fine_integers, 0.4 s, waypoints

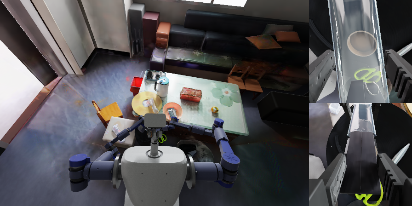R 452 -17 179, 26 49 -83, 90 -43 3, 29. L 500 75 112, 9 -14 -99, 84 -52 15, 45. Camera -116 18 1504, 56 -2 -83, 0 -100 3
45179,-1745,17949,-23259,-14850,-7263,2875,49969,7520,11227,26025,14424,109,4450

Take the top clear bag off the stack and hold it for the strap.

45783,-612,17140,-23261,-14845,-7258,1772,49989,7196,11401,26040,14440,147,4082
